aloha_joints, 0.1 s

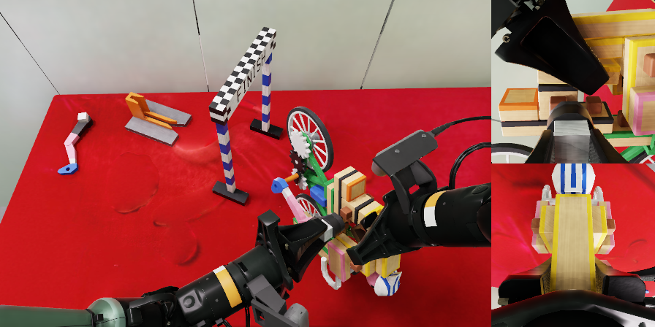R joints 38 61 -48 1 58 5, 190 -163 224, 28 28 -92, -52 85 10, 31. L joints -71 96 -32 -13 -54 77, 176 -86 235, 54 -83 -11, -36 -10 -93, 19. Camera 13 -3 693, 52 3 -85, -1 -100 -4
[-1.232, 1.672, -0.551, -0.228, -0.947, 1.337, 0.19, 0.670, 1.057, -0.836, 0.019, 1.016, 0.089, 0.31]

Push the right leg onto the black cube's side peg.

[-1.231, 1.670, -0.565, -0.222, -0.940, 1.333, 0.00, 0.677, 1.048, -0.836, 0.017, 0.983, 0.094, 0.00]
